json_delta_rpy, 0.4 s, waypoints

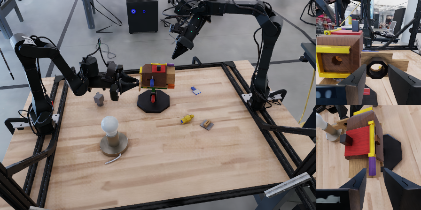R 154 -101 227, -24 60 -77, 91 -15 -40, 22. L 80 79 161, -17 -99 -3, -99 17 2, 28. Camera -659 95 726, 72 -11 -69, -15 -99 0

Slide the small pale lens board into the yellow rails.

{"right": {"position": {"x": 0.1, "y": 0.0, "z": 0.0}, "rotation": {"roll": -0.1, "pitch": 0.0, "yaw": -0.1}, "grip": 0.28}, "left": {"position": {"x": 8.1, "y": -2.4, "z": 1.5}, "rotation": {"roll": -0.4, "pitch": -0.3, "yaw": -0.3}, "grip": 0.00}}
